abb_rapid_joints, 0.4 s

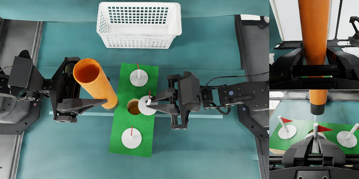R joints 3 -4 52 -1 -25 0, -13 -33 150, -4 92 -38, 100 4 1, 7. L joints -2 -23 61 1 -44 -1, -9 84 283, -4 -99 11, -100 4 1, 46. Camera -129 4 690, 29 2 -96, 2 -100 -1
T_ROB_R: MoveAbsJ [2.5,-4.3,51.9,-0.9,-24.9,0.2], vmax, fine, tool0;
T_ROB_R: g_MoveTo 7.0;
T_ROB_L: MoveAbsJ [-1.8,-23.2,61.2,0.9,-43.9,-0.8], vmax, fine, tool0;
T_ROB_L: g_MoveTo 45.8;

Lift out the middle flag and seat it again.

T_ROB_R: MoveAbsJ [2.1,-11.5,59.5,-1.2,-25.3,0.7], vmax, fine, tool0;
T_ROB_R: g_MoveTo 0.0;
T_ROB_L: g_MoveTo 0.0;
